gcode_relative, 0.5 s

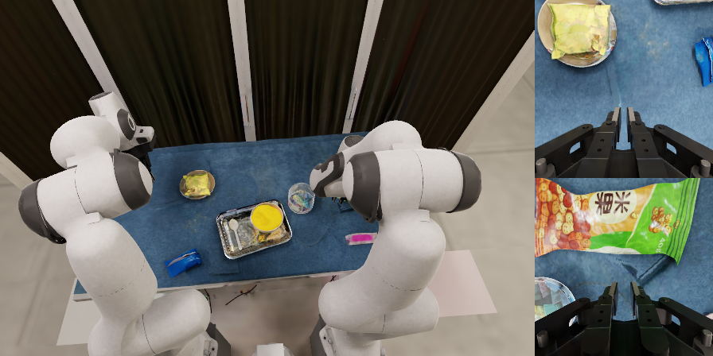R 445 -299 63, 2 1 -100, -56 -83 -1, 16. L 540 380 164, -25 -16 -95, -96 -4 26, 8. Camera -155 -12 1101, 57 -2 -82, -8 -100 -3

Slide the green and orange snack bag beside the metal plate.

T1 G91 G1 X-0.3 Y0.4 Z0.4 A0.1 B0.0 C-0.2 S15.8
T2 G91 G1 X0.0 Y0.0 Z0.0 A0.0 B0.0 C0.0 S8.5
